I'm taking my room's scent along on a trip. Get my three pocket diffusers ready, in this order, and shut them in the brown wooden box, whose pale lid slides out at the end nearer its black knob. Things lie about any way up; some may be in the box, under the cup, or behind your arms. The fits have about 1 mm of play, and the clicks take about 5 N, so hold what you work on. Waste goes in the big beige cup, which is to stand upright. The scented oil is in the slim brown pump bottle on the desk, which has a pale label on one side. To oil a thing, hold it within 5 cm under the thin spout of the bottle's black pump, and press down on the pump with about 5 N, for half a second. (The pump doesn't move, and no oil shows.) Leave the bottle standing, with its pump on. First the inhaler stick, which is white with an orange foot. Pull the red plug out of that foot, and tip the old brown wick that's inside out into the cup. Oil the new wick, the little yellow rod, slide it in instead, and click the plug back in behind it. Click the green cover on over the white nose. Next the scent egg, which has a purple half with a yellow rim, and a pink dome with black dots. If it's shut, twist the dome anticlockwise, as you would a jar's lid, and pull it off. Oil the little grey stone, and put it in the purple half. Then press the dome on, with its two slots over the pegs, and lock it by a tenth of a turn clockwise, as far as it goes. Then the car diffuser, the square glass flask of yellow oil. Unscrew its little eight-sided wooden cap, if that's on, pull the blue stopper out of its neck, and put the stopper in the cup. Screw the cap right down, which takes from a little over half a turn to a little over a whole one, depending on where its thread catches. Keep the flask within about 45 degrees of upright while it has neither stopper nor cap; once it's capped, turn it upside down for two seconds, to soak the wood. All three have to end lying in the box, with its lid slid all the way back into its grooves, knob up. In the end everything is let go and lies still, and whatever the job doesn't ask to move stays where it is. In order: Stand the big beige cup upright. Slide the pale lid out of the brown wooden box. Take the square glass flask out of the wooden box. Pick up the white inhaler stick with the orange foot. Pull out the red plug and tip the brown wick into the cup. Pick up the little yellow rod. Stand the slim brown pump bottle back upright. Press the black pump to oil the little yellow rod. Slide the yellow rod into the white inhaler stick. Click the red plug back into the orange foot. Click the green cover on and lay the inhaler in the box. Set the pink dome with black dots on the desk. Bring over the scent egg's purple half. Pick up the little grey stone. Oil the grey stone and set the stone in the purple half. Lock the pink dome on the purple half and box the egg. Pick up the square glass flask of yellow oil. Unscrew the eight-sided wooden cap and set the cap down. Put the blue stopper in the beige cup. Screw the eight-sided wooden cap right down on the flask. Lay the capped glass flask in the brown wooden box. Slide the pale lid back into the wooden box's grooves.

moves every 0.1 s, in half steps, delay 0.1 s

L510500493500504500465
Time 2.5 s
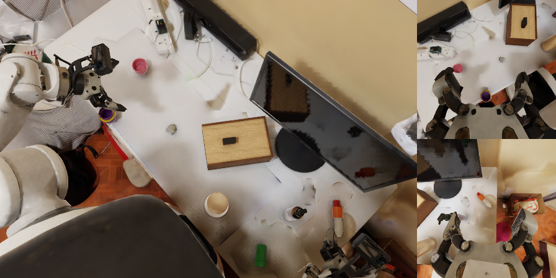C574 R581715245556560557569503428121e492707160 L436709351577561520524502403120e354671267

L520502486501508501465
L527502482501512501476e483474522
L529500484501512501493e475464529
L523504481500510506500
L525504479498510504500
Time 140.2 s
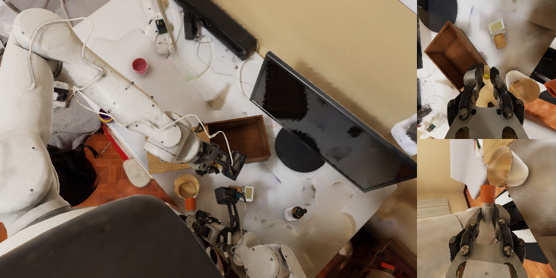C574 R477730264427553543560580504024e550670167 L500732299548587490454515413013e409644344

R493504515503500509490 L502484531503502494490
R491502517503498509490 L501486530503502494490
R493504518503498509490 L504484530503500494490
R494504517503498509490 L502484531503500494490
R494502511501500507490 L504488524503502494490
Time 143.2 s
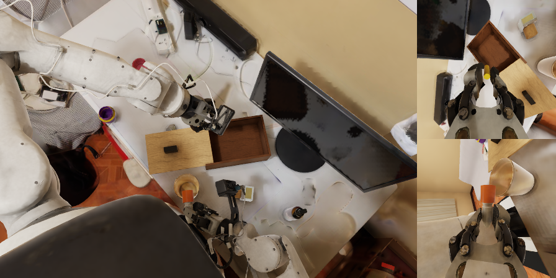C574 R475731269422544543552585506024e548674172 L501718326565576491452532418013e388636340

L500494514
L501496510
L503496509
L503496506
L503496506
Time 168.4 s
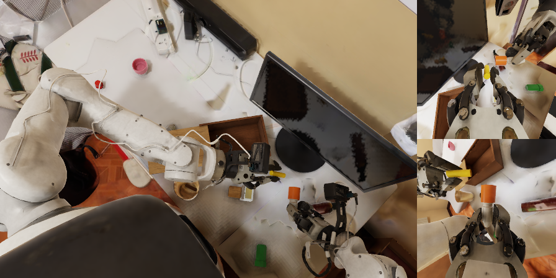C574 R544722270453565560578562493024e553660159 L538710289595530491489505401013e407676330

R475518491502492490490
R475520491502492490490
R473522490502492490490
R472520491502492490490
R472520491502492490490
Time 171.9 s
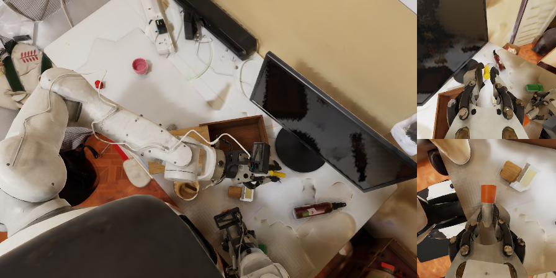C574 R507751258476581553593503537024e547670154 L538710289595530491489505401013e407676330

R480514494502496496490
R486512494
R489512497
R493514498
R496516498500498500490
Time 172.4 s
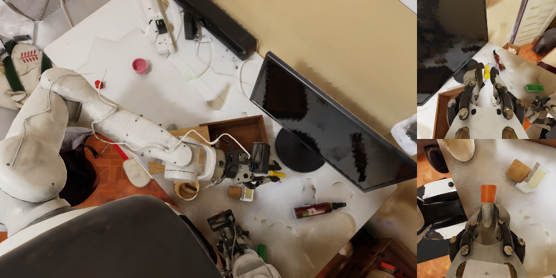C574 R504754257477581554592500538024e546672155 L538710289595530491489505401013e407676330

R496516498
R496514498
R496514498
R497514497
R497514497
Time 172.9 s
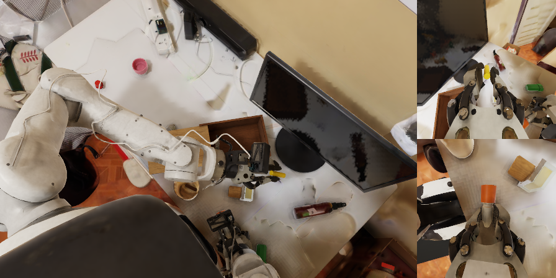C574 R504756257477581554592500539024e546673156 L538710289595530491489505401013e407676330

R496514498
R496510498
R496510498
R497512500
R496514498
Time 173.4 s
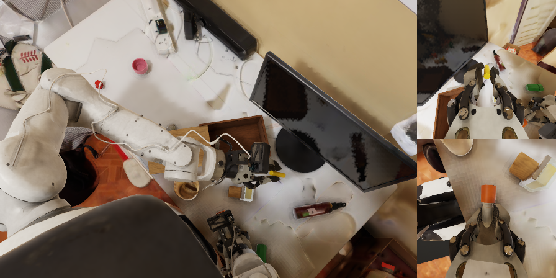C574 R504758258477581554592500539024e546674156 L538710289595530491489505401013e407676330

R497512497
R497510497
R496508498
R496506498
R496504498
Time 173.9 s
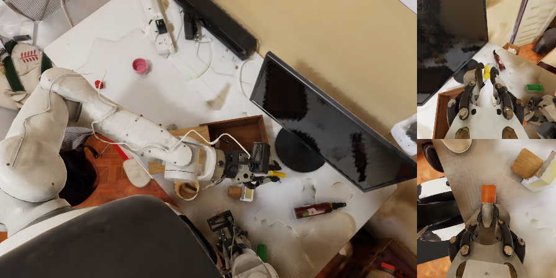C574 R504760257477581554592500539024e545674157 L538710289595530491489505401013e407676330

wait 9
R500502497499500499520
R500502497499500499520
R500502497499500499517
R504502499499500499505
R504502499
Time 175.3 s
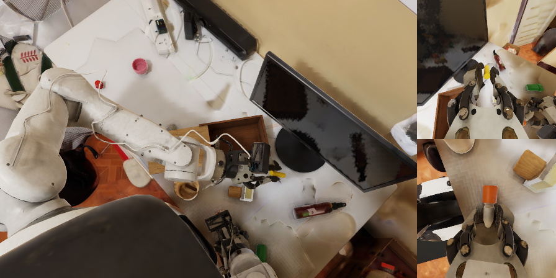C574 R503760257477581554592500540041e545674156 L538710289595530491489505401013e407676330

R506502500
R507502499
R507502499
R507502499
R507502499
R507502499
R515474481
R522446462
R532438467500508503507
R537446481501514507507
R550466497498524510505
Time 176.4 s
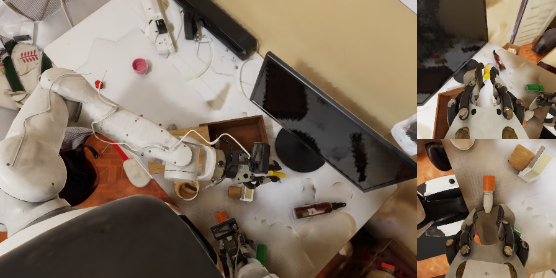C574 R507753251477582553593503537046e546669150 L538710289595530491489505401013e407676330

R556480510497530514500
R562488516494534517500
R568492516493536515500
R568492516494536514500
R566492514495534515500
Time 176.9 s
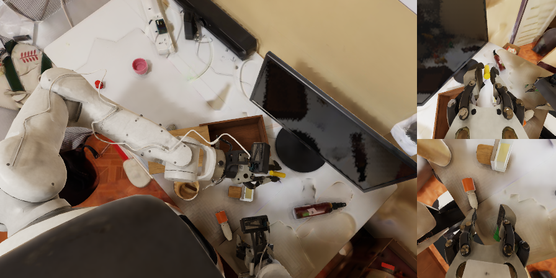C574 R520749252479582554598519509049e546666146 L538710289595530491489505401013e407676330

R565494513494534517500
R565494513493536515500e496510501
R562492516493536515500e494512503
R558492517494534517500
R561494514494534517500
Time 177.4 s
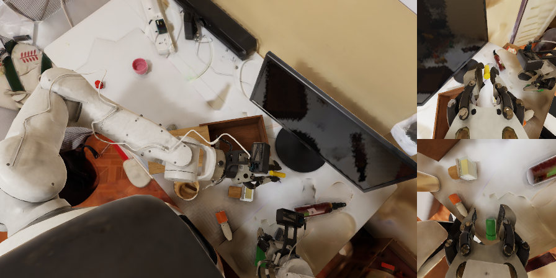C574 R534749255483582554592533477049e546667147 L538710289595530491489505401013e407676330

R561494514494534517500
R561492514494534517500
R562492516494534517500
R562490516494536517500
R562490516494536517500
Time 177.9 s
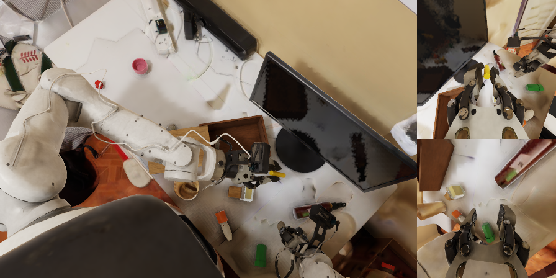C574 R548749257486584553573545449049e546669150 L538710289595530491489505401013e407676330

R562490516494534517500
R562490516495534515500
R563490517495534515500
R562490516494534517500
R556488515495532515500e499516528
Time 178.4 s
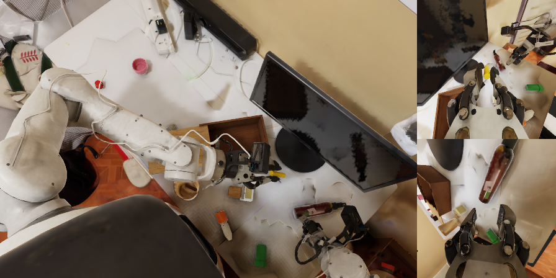C574 R563748260488585551546550427049e547671155 L538710289595530491489505401013e407676330

R549488514495526513500e498516524
R537494512497522511500
R521494508500514506500
R518494507498510504500
R518494505497510506500
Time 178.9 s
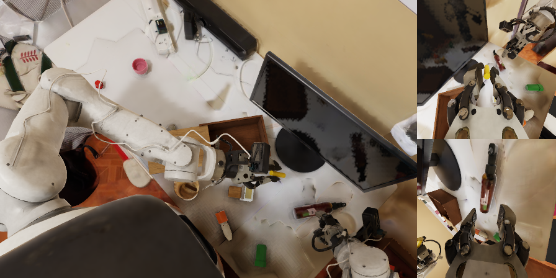C574 R571747262490586550526551418049e547673160 L538710289595530491489505401013e407676330

R521492508500510506500
R520490506501510504500
R518492505498510504500
R518492507498510504500
R517492509500508503500
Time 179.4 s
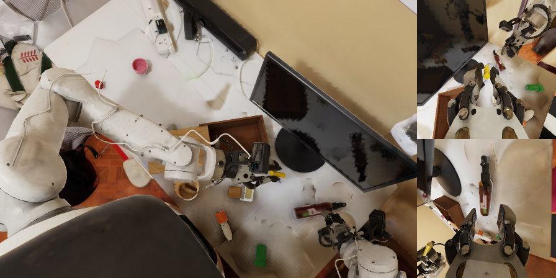C574 R575747262490587549517550415049e547674163 L538710289595530491489505401013e407676330

R513492507
R507492504
R506492503
R503492503
R503492503
R503492503
R503492503
R503492503
R503494503
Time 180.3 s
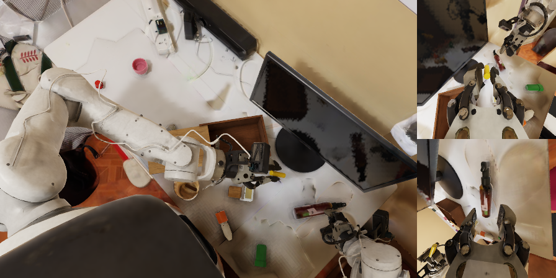C574 R577747263490587549514550414049e548674164 L538710289595530491489505401013e407676330

R501496501
hold
hold
R501508507
R498518513
R497530520
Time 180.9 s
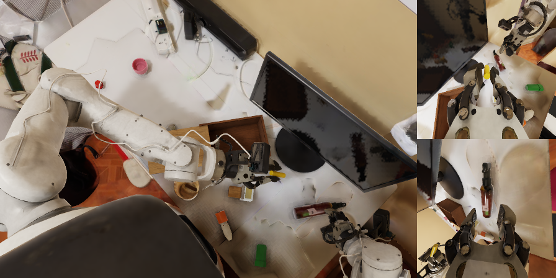C574 R577747264491586549514550415049e548674165 L538710289595530491489505401013e407676330

R497536520501500499500
R495528513
R494524508
R498522510
R496524510
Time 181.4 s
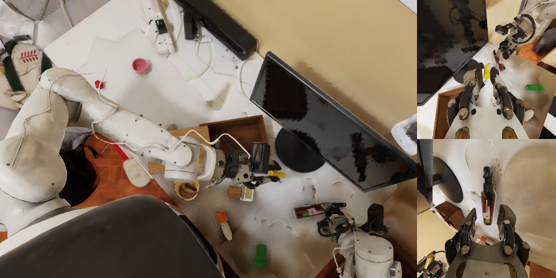C574 R577753268491586550514551415049e547677169 L538710289595530491489505401013e407676330

R498516504
R497514503
R498514504
R496516507
R497516506
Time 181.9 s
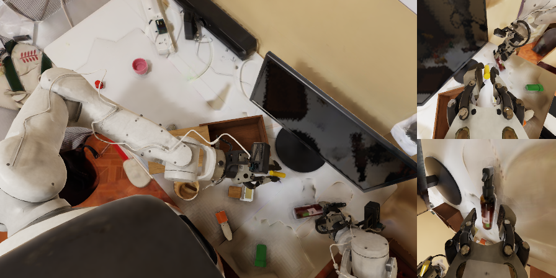C574 R576756270491586550514551415049e546678172 L538710289595530491489505401013e407676330

R497516506
R499512501499500499460
R497506500499500499460
R499504499500500500463
R497504500500500500467
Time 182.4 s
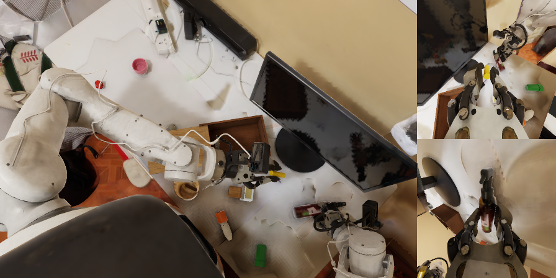C574 R576758271492586550514551415034e546678173 L538710289595530491489505401013e407676330

R499504499499500501467
R499504499499500501467
R499504499
R499504499
R499504499
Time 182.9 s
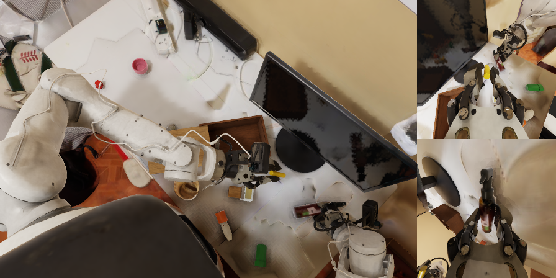C574 R576758271491586550514551415034e546678173 L538710289595530491489505401013e407676330

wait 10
R499494499
R499486499
R499474499501500499490
R500460503
R497456506507496490490
R494460506510494482490
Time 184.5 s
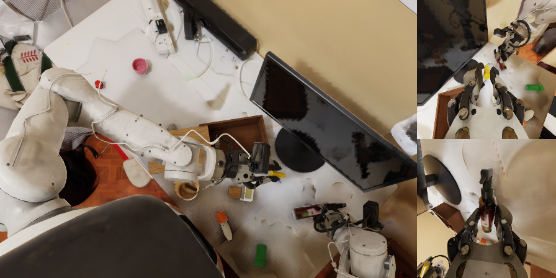C574 R575754270492587549515550415034e546678170 L538710289595530491489505401013e407676330

R487470501515492475490
R479476498518490469490
R475478497518488466490
R473478498518488466490
R473476498518488466490
